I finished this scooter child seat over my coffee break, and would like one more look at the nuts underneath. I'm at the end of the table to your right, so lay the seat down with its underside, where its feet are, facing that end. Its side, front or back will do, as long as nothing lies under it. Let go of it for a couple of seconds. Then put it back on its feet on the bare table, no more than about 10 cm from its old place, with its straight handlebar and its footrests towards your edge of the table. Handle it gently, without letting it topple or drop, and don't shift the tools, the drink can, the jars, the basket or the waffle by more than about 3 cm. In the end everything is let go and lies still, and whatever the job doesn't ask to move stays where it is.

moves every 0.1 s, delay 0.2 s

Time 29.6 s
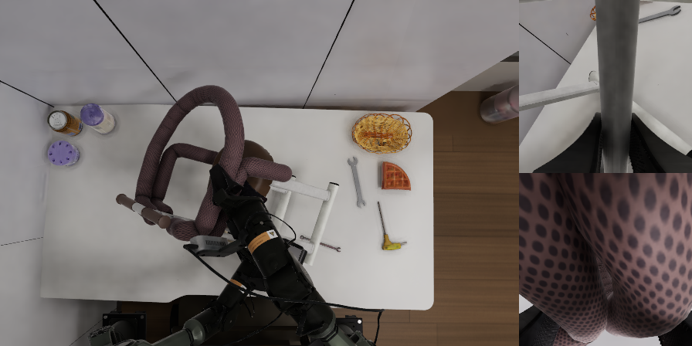C586 R483675263454540579459411521068 L501759226552545572541561432017

R519451489520502522490 L460467531518501513490
R518454489521501522490 L461467533518500512490
R517458490521499522490 L462467536519498511490
R515460491522497522490 L463467539519497511490
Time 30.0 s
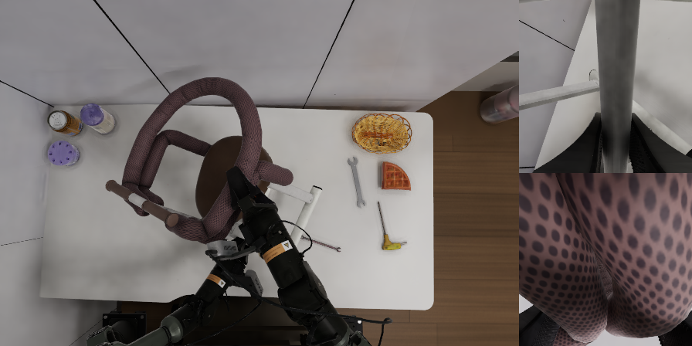C586 R489673262455527585479404519068 L487760229548552571522571433017

R513465494523493521490 L466468541519494510490
R511468496523491521490 L468469543520492510490
R508472500523487519490 L473471543520489508490
R506474504523485518490 L478473543520486506490
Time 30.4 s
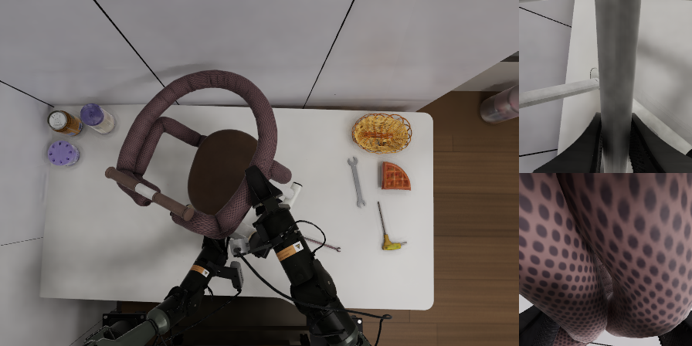C586 R495679264454514588500401515068 L474765235538557573505577437017

R502473505523482516490 L484472540519484504490
R498475505522480513490 L488476535516483503490
R499479502520482511490 L493480527514484502490
R503482499518484510490 L497483522513486501490
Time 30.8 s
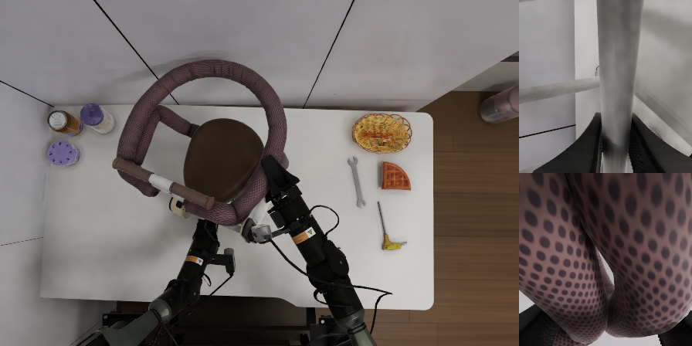C586 R499684271446499584516402509069 L467767244522555581500583444017

R508486495516488510490 L501486517512489501490
R512490493514491510490 L503488514511491501490
R513493492512494509490 L504490512510493500490
R513494492511496509490 L504491510509494500490
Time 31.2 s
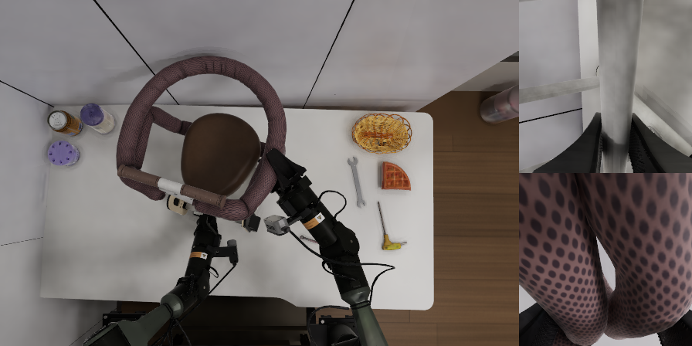C586 R501687273437488577523403504069 L466769247512552585498586448017

R513495493510497508490 L504492509508495499490
R513497493509498508490 L505493509507496499490
R513499494508498508490 L505495508507496499490
R513501495507499508490 L505497507506496499490
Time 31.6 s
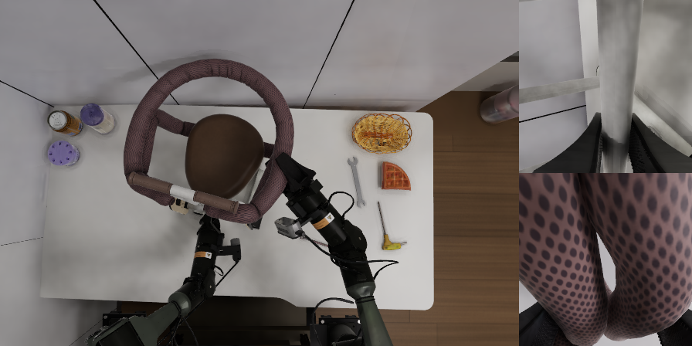C586 R505690271436482574527404500069 L466771248508549587495587451017

R513503496506499508490 L505499506506497499490
R513505496505500508490 L506500505505497499490
R512505497505500507490 L506500505504497499490
R512505498504500507490 L506500504504497498490
